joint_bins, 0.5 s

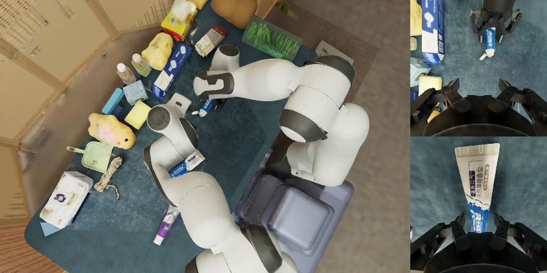R joints 8 20 -13 -137 50 145 -3, 469 -244 23, 0 37 -93, -100 0 0, 62. L joints -12 20 -20 -118 -7 143 20, 515 -98 147, 0 -22 -97, -100 1 0, 85. Camera 315 61 1283, 7 -13 -99, -86 -51 0

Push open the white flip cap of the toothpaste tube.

130 88 108 123 83 100 159 185 128 128 128 128 128 128 128 255
